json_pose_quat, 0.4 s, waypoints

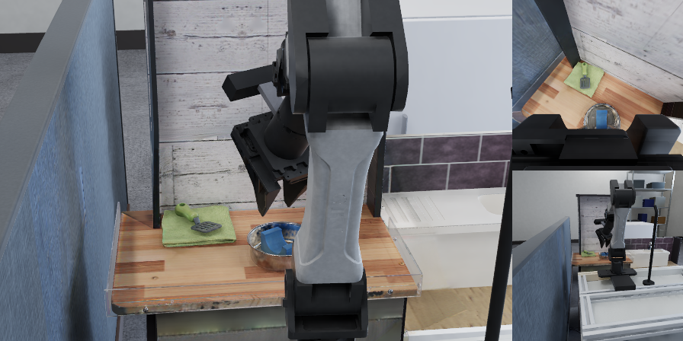R 284 15 90, 52 28 -81, 49 -87 2, 41. Camera -683 144 582, 91 -9 -41, -10 -99 0
{"arm": {"position": [0.284, 0.015, 0.090], "rotation": [0.069, -0.918, -0.245, -0.304], "gripper": 0.041}}

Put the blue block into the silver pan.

{"arm": {"position": [0.263, 0.016, 0.106], "rotation": [0.077, -0.925, -0.242, -0.284], "gripper": 0.042}}
